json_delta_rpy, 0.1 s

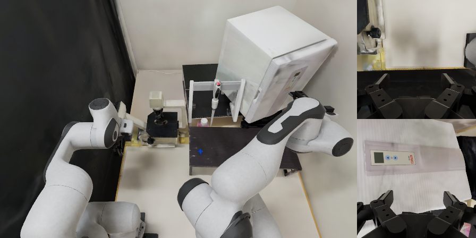R 418 -499 486, 88 -2 -48, -48 1 -88, 85. L 320 275 314, -3 1 -100, -100 3 3, 85. Camera -105 -15 1177, 55 1 -83, -2 -100 -3

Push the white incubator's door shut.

{}
